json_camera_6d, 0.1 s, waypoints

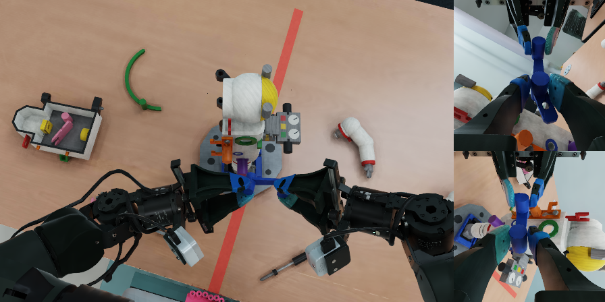R 80 55 687, -86 -18 48, -25 -66 -71, 15. L 25 55 706, 97 -21 -14, 25 66 71, 16. Camera 912, 0 -31 -95
{"right": {"position": [0.080, 0.055, 0.687], "rotation": [-0.444, 0.730, -0.519, -0.254, -0.658, -0.709], "gripper": 0.015}, "left": {"position": [0.025, 0.055, 0.706], "rotation": [0.057, 0.723, -0.688, 0.248, 0.658, 0.711], "gripper": 0.016}}

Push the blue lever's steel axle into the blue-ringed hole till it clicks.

{"right": {"position": [0.080, 0.055, 0.687], "rotation": [-0.448, 0.727, -0.521, -0.251, -0.661, -0.707], "gripper": 0.000}, "left": {"position": [0.026, 0.054, 0.706], "rotation": [0.050, 0.724, -0.688, 0.250, 0.658, 0.710], "gripper": 0.000}}
